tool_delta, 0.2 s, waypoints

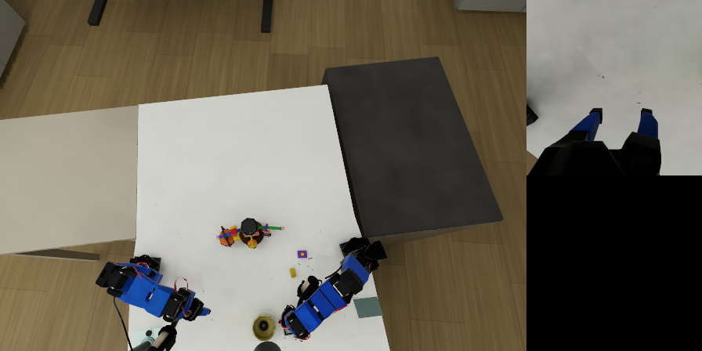R 57 865 -108, -3 100 -2, 86 1 -51, 7. L -186 801 -75, 3 100 -2, 86 -4 -51, 45. Camera 894, -1 94 33, 100 1 0

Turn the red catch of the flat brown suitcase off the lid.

R500500501500499500516 L500500500500500500501
